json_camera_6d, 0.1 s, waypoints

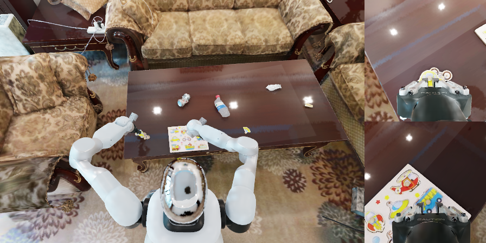R 137 117 1545, 22 28 93, 73 58 -35, 28. L -312 83 1537, 13 23 96, 90 39 -22, 11. Camera 1929, -1 -50 -87
{"right": {"position": [0.137, 0.117, 1.545], "rotation": [0.643, -0.762, 0.080, 0.733, 0.581, -0.352], "gripper": 0.028}, "left": {"position": [-0.312, 0.083, 1.537], "rotation": [0.423, -0.893, 0.154, 0.896, 0.387, -0.217], "gripper": 0.011}}

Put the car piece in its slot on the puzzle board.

{"right": {"position": [0.167, 0.093, 1.524], "rotation": [0.590, -0.802, 0.095, 0.782, 0.539, -0.312], "gripper": 0.030}, "left": {"position": [-0.242, 0.092, 1.532], "rotation": [0.377, -0.911, 0.166, 0.917, 0.343, -0.203], "gripper": 0.000}}
